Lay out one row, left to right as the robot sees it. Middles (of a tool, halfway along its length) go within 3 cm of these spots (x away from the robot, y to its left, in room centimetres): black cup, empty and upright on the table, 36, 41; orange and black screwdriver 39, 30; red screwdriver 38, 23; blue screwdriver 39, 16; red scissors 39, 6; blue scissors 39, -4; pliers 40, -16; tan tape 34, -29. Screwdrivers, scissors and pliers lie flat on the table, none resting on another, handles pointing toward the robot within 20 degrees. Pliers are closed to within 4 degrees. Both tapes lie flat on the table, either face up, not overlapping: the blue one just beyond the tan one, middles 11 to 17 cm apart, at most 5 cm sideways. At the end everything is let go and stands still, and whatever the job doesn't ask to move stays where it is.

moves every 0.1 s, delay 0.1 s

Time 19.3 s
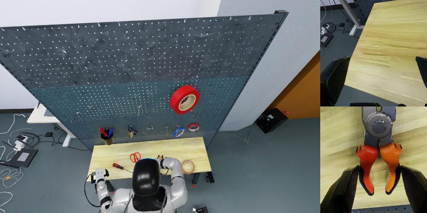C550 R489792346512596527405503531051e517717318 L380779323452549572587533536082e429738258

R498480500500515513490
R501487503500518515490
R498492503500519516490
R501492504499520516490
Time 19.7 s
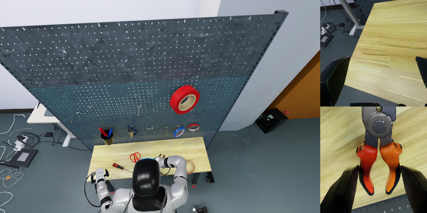C550 R492786347504597525412491547051e524713320 L380779323452549572587533536082e429738258

R500492505499520516490
R500492505499520516490
R500492505498520516490
R502491506498520516490
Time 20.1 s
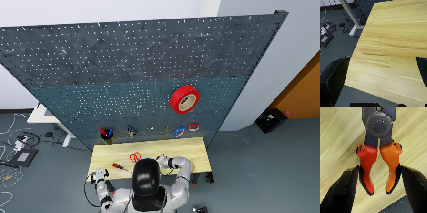C550 R495784348494597523429480567051e531714318 L380779323452549572587533536082e429738258

R501491507498520516490
R500491506497520515490
R499490507497521515490
R502490507497521514490
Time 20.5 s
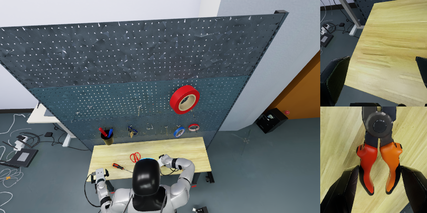C550 R498783349485597521451474583051e536715315 L380779323452549572587533536082e429738258

R502490507496521514490
R502490508496521514490
R501490508496521513490
R504491509496522512490
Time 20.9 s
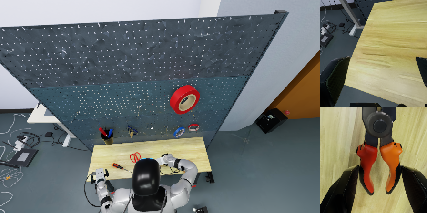C550 R501783349478595520473474593051e540716312 L380779323452549572587533536082e429738258

R505491509496523511490
R506491509495523511490
R506491509495523511490
R506491509495523510490
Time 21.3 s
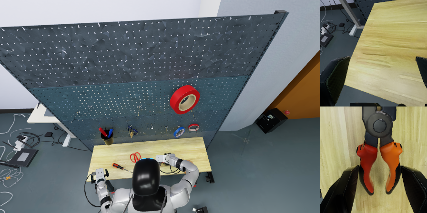C550 R504782350472594520504481598051e542718310 L380779323452549572587533536082e429738258

R506491508495523509490
R506491509495523509490
R506492508495523508490
R506492508495523507490
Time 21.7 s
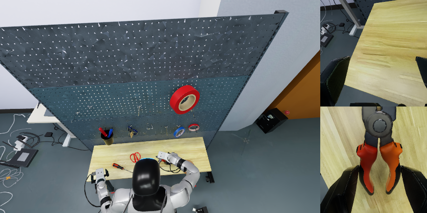C550 R508782351470593521532489594051e543719308 L380779323452549572587533536082e429738258

R505492508495524507490
R505493507495524506490
R506494507495524505490
R506494507495524504490
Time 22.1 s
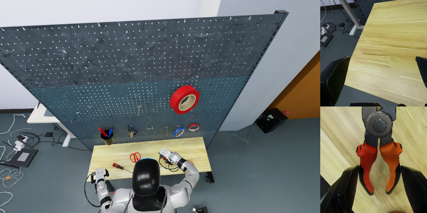C550 R512781352472593522557498582051e542721307 L380779323452549572587533536082e429738258

R507494506496524504490
R506494506497524504490
R507494506497524503490
R507493507498524502490
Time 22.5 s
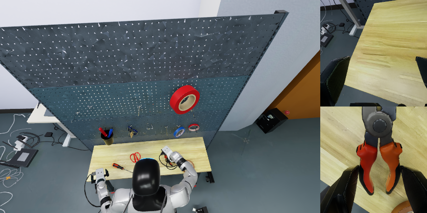C550 R515782352477594524578503563051e540724306 L380779323452549572587533536082e429738258

R508494507498524502490
R507495506499524502490
R509494507500525501490
R508495506500524501490
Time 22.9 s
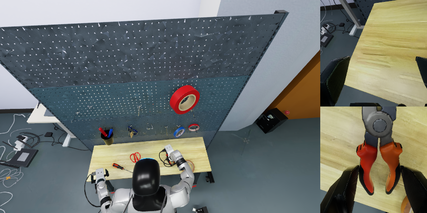C550 R518782352485595526592504538051e536727306 L380779323452549572587533536082e429738258

R509495507501524501490
R509495507502523500490
R507507506502518500490
R505517506502512500490
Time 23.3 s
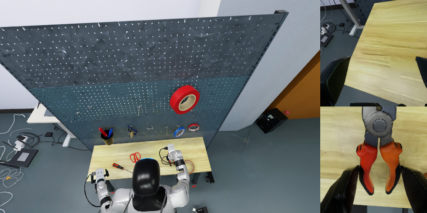C550 R520782352493596528599504511051e531731304 L380779323452549572587533536082e429738258

R504515507503506500490e501499501
R502514506503502500490e502498502
R497513505
R497514504
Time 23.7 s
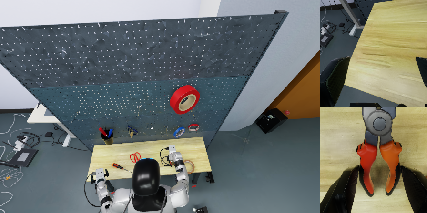C550 R522788353497595530600502502051e530731304 L380779323452549572587533536082e429738258

R496514501
R496513498
R496512496
R496511495
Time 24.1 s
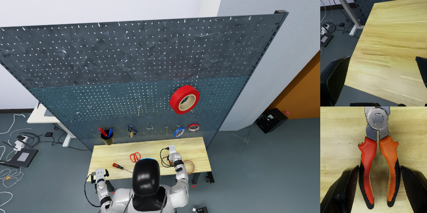C550 R522792355497594533600503501051e529731305 L380779323452549572587533536082e429738258

R496511495
R496511495
R497510495
R497507494
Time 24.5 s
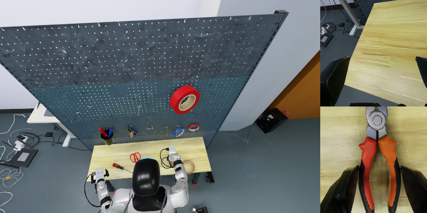C550 R522795355497594533600503502051e528730306 L380779323452549572587533536082e429738258

R497505494
R497504494
R497504494
R497504494
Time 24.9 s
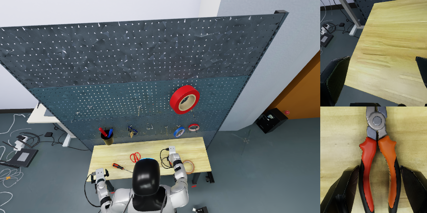C550 R522795355497594533600503502051e528730306 L380779323452549572587533536082e429738258

R497504494
R497504494
R497504494
R497504494
R497504494
R497504494
R497504494
R497504494
R497504494498499501519
R497504494498499501519
R497503494498499500515
